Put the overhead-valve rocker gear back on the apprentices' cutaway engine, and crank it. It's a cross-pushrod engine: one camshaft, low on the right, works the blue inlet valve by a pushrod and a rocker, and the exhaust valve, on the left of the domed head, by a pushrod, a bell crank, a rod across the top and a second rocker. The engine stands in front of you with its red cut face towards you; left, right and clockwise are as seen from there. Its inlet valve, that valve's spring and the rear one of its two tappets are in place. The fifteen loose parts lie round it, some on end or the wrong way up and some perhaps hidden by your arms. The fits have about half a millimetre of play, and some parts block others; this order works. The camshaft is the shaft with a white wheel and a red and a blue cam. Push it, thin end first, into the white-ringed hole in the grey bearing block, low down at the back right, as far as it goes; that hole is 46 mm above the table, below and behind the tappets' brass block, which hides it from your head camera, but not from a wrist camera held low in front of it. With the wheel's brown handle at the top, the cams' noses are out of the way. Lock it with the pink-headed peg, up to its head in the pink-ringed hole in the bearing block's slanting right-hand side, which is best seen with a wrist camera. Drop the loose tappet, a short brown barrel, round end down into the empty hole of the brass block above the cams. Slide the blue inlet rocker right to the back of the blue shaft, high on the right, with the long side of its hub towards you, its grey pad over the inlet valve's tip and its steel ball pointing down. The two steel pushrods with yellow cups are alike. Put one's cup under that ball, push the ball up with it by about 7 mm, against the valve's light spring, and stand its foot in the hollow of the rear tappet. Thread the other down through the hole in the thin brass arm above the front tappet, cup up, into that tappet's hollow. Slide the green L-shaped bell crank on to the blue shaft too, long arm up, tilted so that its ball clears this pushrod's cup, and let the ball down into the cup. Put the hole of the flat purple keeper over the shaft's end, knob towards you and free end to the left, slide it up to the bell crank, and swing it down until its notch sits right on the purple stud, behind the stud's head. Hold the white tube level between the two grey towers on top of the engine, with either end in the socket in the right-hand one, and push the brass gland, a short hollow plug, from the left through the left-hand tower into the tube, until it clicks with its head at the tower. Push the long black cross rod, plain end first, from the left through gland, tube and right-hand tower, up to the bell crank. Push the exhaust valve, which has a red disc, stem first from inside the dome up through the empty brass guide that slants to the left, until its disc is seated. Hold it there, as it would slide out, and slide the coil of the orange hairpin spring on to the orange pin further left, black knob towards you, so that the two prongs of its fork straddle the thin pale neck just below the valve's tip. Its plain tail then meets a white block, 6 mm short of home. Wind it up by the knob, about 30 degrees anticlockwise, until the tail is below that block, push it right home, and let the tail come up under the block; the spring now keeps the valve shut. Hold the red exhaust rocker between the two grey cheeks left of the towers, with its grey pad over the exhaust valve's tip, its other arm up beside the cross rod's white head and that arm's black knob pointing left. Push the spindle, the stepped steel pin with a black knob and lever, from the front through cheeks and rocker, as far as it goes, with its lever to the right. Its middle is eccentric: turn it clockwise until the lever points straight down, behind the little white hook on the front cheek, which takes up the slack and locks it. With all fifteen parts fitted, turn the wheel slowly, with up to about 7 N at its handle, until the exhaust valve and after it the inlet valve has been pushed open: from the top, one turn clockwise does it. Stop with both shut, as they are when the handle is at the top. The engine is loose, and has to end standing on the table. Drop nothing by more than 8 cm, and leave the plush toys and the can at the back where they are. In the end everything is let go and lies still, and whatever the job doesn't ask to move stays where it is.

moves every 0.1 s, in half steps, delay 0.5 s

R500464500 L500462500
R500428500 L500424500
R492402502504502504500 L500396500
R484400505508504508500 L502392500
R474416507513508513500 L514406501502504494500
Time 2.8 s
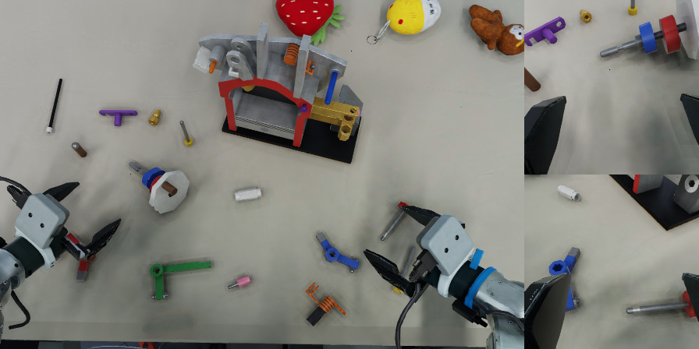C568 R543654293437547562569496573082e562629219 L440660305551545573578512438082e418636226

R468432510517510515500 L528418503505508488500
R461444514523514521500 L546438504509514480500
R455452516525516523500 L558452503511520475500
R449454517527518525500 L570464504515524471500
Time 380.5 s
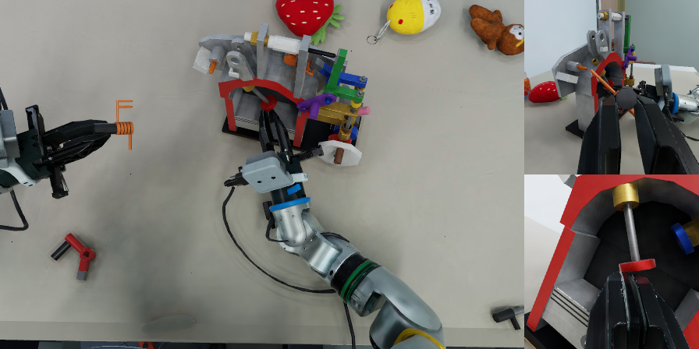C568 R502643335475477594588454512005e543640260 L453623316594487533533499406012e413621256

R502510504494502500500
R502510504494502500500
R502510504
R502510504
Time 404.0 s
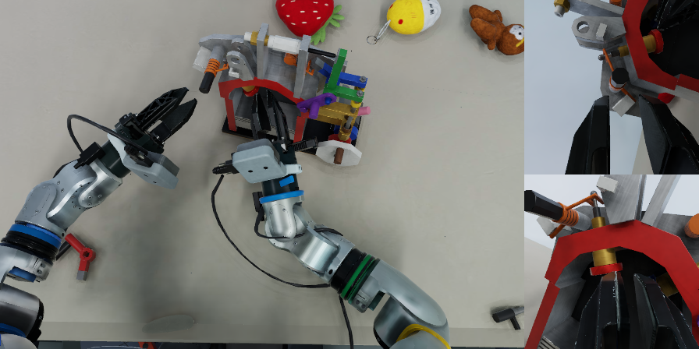C568 R499630334480471593591459507012e544638261 L477629332575480563533594491021e426633264

R521548489485508489500
R520548495488508491500
R520548499487510489500
R520548501487510489500
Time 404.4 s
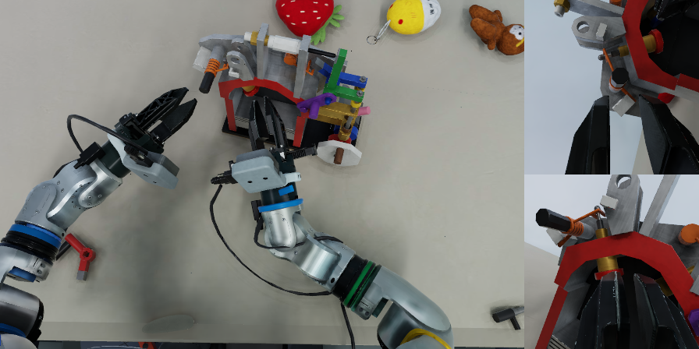C568 R500631331480470593591459507012e545639260 L477629332575480563533594491021e426633264

R518548501485510489500
R518548503485508489500
R518548503485508489500
R514536503488506493500
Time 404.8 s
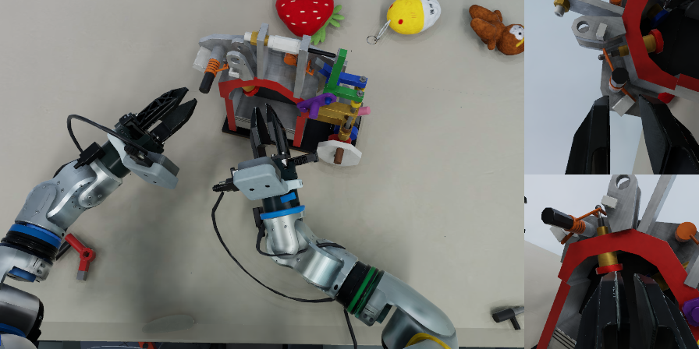C568 R500631329480470593591459507012e546639259 L477629332575480563533594491021e426633264

R510524501492504494500
R506512500
R502506500
hold
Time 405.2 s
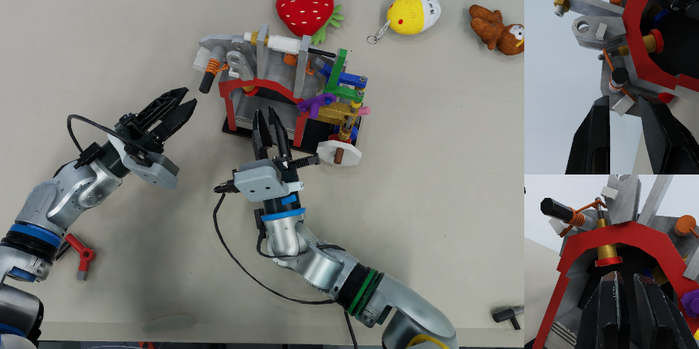C568 R501634329481473594590457506012e546639258 L477629332575480563533594491021e426633264

hold
hold
hold
R513502481495490510540 L479510483486496495506
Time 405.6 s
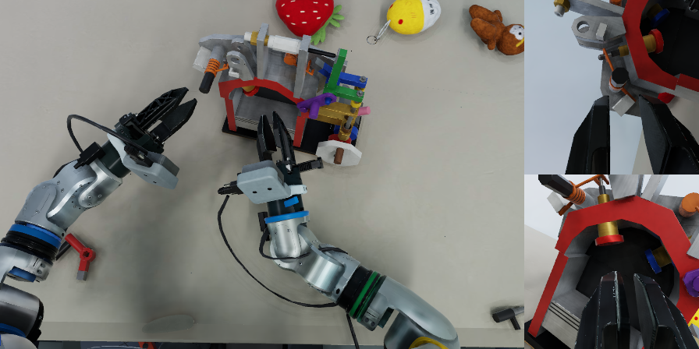C568 R503637329482476595589455506012e547639258 L477629332575480563533594491021e426633264

R528506463487482519540 L458520464470490492506
R536496450485474525540 L449522450459488488507
R531484448487472529536 L451512450461488486500
R529466448487472529524 L451512450461488486506
R529454448486472531509 L449514450461488486505
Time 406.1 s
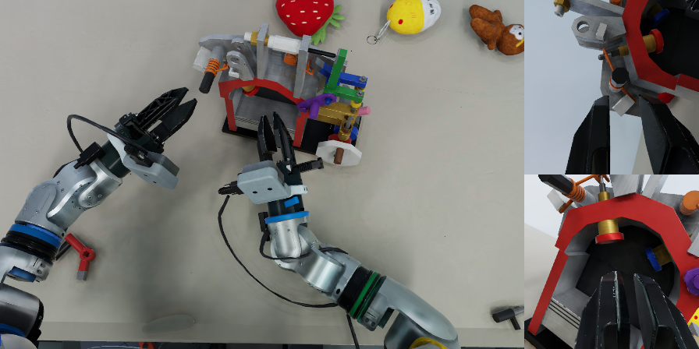C568 R503638329481478596589455508026e549639256 L475630331574481564533594489022e424633261

R528436451487474529500 L454514454463488488507
R526428455487476527500 L456512458465490488505
R518434465491482522500 L466508470474492491500
R518434467491484522500 L466508470476492491500
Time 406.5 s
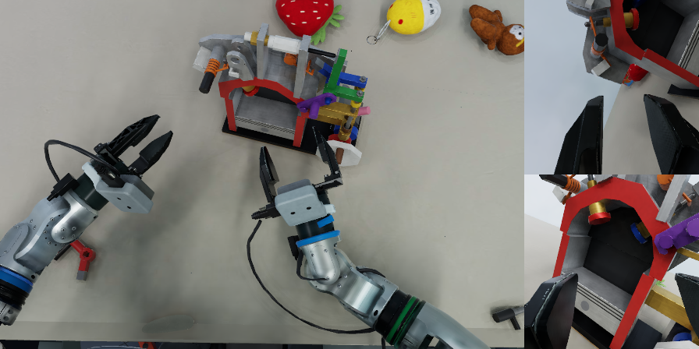C568 R510639321471485594592467523076e557635249 L466636323568494573539587470029e417632250

R520432467491484520500 L464512468474490491500
R522432467491484518500 L464516468474492493500
R511454481495490514500 L460516464470490492508
R504476494499496510500 L452520456463488490508
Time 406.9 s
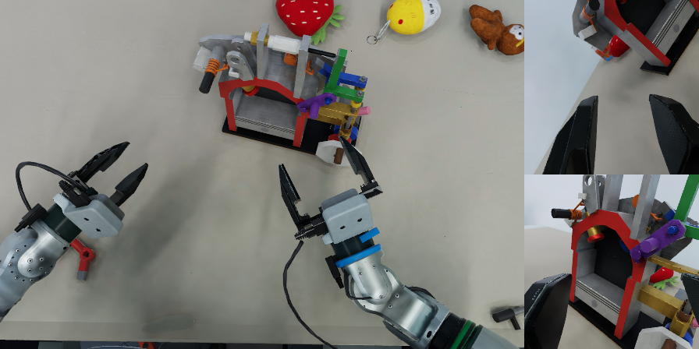C568 R516629312459489590591484539081e568622241 L456640314562509578548574453037e410624239

R500490500 L447522449459488488508
R502496500 L446516453463488488500e498464456
L446516455463488488505e500470456
L444518453461486488500
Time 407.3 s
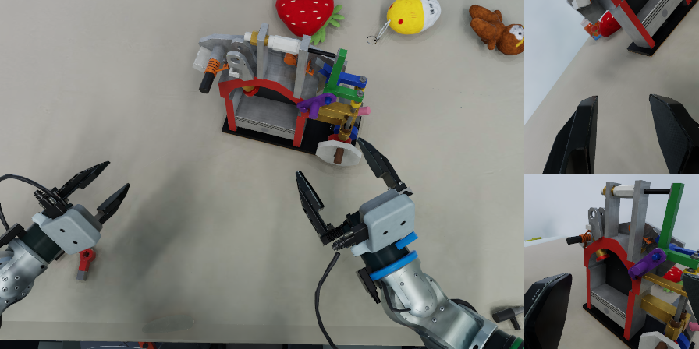C568 R520620307453490588588493547081e572611237 L450643309558518579554564445038e407618234

L439524451459486490500
L437526451459484490500
L456516468474488493500
L460516470476490495500
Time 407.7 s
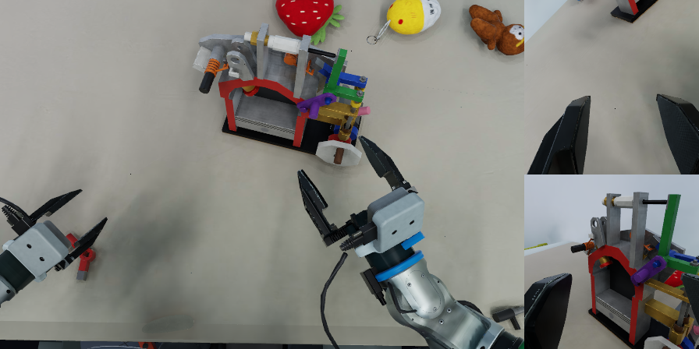C568 R520618306452489587588496548081e572609237 L441649299554535576562545435048e406610227

L460520466474490495500
L456524462472488495500
L469516474482492497500
L471514477484492497500
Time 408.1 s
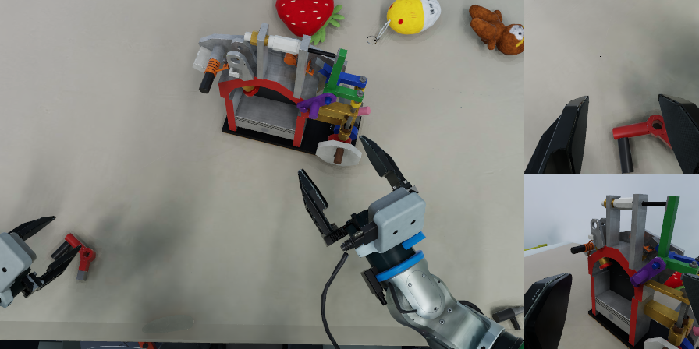C568 R520618306452488587588496548081e572609237 L431653290551550570570523432050e406605221

L473514475484492499500
L471516473482492499500
L475514477486494499500
L475514479488494499500
